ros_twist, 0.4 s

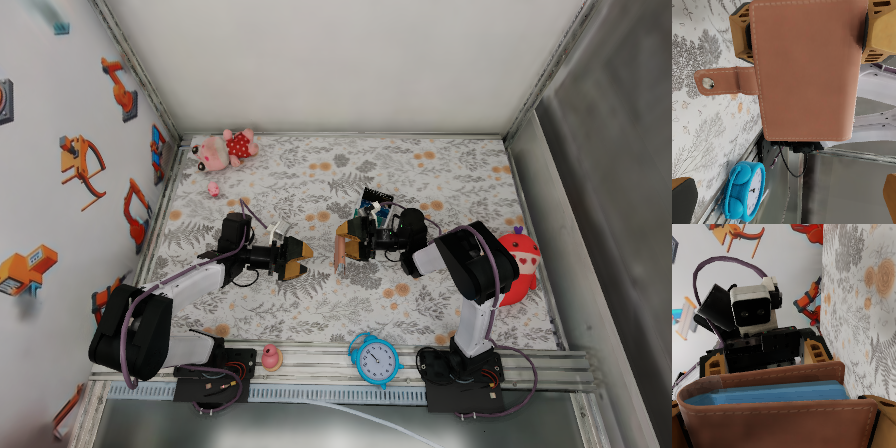R 283 -8 136, -2 100 -3, -6 -3 -100, 78. L 219 80 143, 0 -97 -23, 1 -23 97, 92. Camera -118 -12 946, 48 2 -87, 2 -100 -1

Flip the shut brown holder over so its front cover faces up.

right_twist: {linear: {x: -0.046, y: -0.043, z: 0.008}, angular: {x: -0.18, y: -0.04, z: -0.02}}
right_gripper: {position: 0.073}
left_twist: {linear: {x: 0.000, y: 0.044, z: -0.004}, angular: {x: 0.29, y: 0.00, z: 0.00}}
left_gripper: {position: 0.087}
